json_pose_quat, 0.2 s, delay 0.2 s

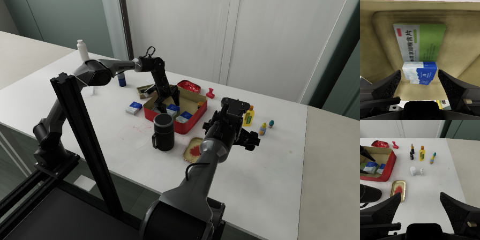R 228 -296 195, 64 0 -76, 0 -100 0, 97. L 431 31 45, -4 -34 -94, 99 -11 0, 93. Camera -285 -358 703, 67 32 -67, 43 -90 0
{"right": {"position": [0.228, -0.296, 0.195], "rotation": [0.001, 0.939, 0.001, 0.343], "gripper": 0.097}, "left": {"position": [0.431, 0.031, 0.045], "rotation": [0.116, 0.732, 0.659, -0.130], "gripper": 0.093}}

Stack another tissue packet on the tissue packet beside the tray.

{"right": {"gripper": 0.096}, "left": {"position": [0.431, 0.033, 0.038], "rotation": [0.116, 0.735, 0.656, -0.130], "gripper": 0.064}}
